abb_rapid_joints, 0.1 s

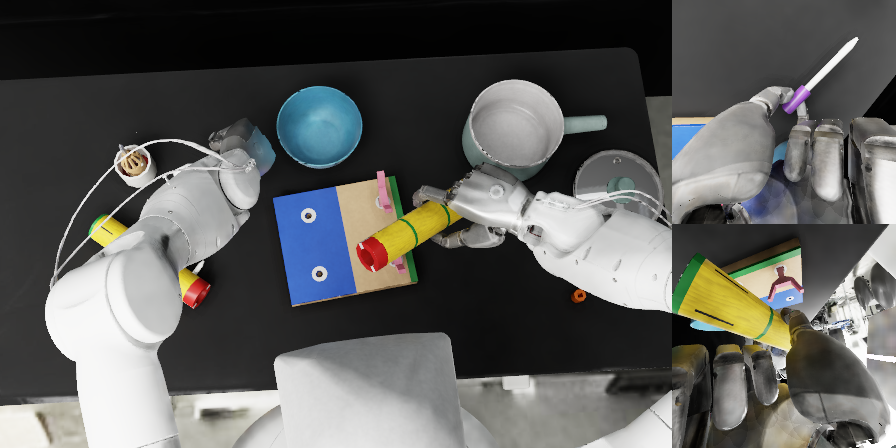R joints 129 -52 -71 103 -78 -38 17, 426 -154 146, 11 52 -85, -88 -35 -32, 45, tips -59 -64 200, -56 -121 200, -30 -76 98, -10 -80 92, 9 -86 81. L joints 106 -10 -62 63 -88 -6 -9, 586 151 32, 23 39 -89, 86 -51 0, 12, tips -40 87 188, -43 108 191, -25 80 96, -5 82 91, 13 87 82. Camera 124 27 1283, 26 -3 -96, -11 -99 0
T_ROB_R: MoveAbsJ [129.3,-52.0,-70.6,103.4,-78.4,-38.1,17.2], vmax, fine, tool0;
T_ROB_R: g_MoveTo 45.2;
T_ROB_R: Set_thumb [-59.1,-64.3,200.2];
T_ROB_R: Set_index [-56.5,-121.4,199.6];
T_ROB_R: Set_middle [-30.1,-76.1,98.2];
T_ROB_R: Set_ring [-9.9,-80.0,91.6];
T_ROB_R: Set_little [9.1,-86.1,81.0];
T_ROB_L: MoveAbsJ [105.7,-9.6,-62.1,63.4,-87.8,-6.2,-9.5], vmax, fine, tool0;
T_ROB_L: g_MoveTo 11.7;
T_ROB_L: Set_thumb [-40.2,86.6,187.8];
T_ROB_L: Set_index [-43.1,108.4,190.9];
T_ROB_L: Set_middle [-24.8,79.9,96.5];
T_ROB_L: Set_ring [-5.0,81.8,91.5];
T_ROB_L: Set_little [13.4,87.1,81.5];

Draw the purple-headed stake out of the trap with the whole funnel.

T_ROB_R: g_MoveTo 36.8;
T_ROB_R: Set_thumb [-59.1,-64.2,200.2];
T_ROB_L: MoveAbsJ [103.3,-9.1,-62.1,61.0,-87.9,-7.2,-9.1], vmax, fine, tool0;
T_ROB_L: g_MoveTo 5.0;
T_ROB_L: Set_thumb [-40.4,86.3,188.0];
T_ROB_L: Set_index [-43.3,109.0,191.1];
